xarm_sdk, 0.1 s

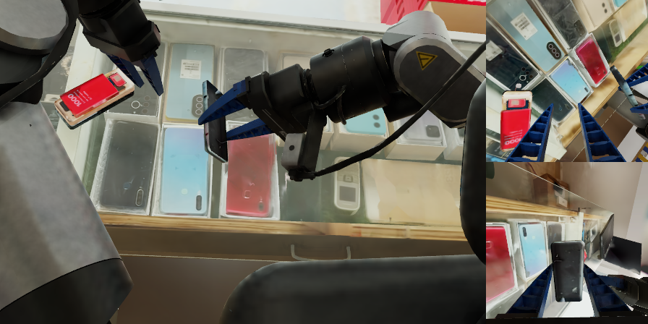R 379 124 93, 1 80 -60, 0 60 80, 48. L 460 221 79, -16 -38 -91, -63 -67 39, 38. Camera -14 188 690, 49 -14 -86, -7 -99 12
right.set_servo_cartesian([379.2, 124.4, 92.6, 127.2, 0.2, 179.8])
right.set_gripper_position(402)
left.set_servo_cartesian([460.1, 220.9, 79.3, 157.1, -7.7, -40.0])
left.set_gripper_position(322)

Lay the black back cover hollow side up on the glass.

right.set_servo_cartesian([377.3, 130.6, 90.8, 129.2, 0.1, 180.2])
right.set_gripper_position(309)
left.set_servo_cartesian([468.0, 226.3, 79.7, 161.0, -7.1, -42.3])
left.set_gripper_position(319)
